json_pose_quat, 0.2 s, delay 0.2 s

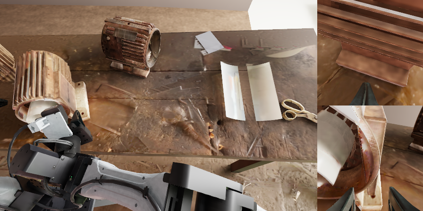R 226 297 98, 88 39 -28, 42 -91 5, 37. L 243 502 125, 51 -56 -65, -73 -68 2, 0. Camera 52 -1 554, 45 9 -89, 10 -99 -5
{"right": {"position": [0.226, 0.297, 0.098], "rotation": [0.110, -0.779, -0.187, -0.589], "gripper": 0.037}, "left": {"position": [0.243, 0.502, 0.125], "rotation": [0.175, 0.835, -0.359, 0.378], "gripper": 0.000}}

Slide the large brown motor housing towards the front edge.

{"right": {"position": [0.258, 0.311, 0.104], "rotation": [0.121, -0.780, -0.180, -0.587], "gripper": 0.036}, "left": {"position": [0.262, 0.480, 0.130], "rotation": [0.173, 0.835, -0.354, 0.383]}}
